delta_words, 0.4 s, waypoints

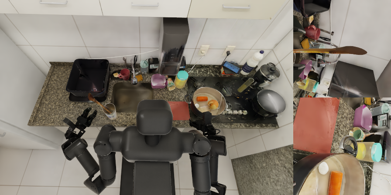R 376 1068 413, -16 60 78, 98 -2 21, 107. L -363 994 435, 51 -7 86, 82 -27 -51, 52. Camera 1222, 1 88 48, 100 -1 0

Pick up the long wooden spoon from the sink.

L right 7 down 10 near 3 tipaway 1 tipright 3 close 1
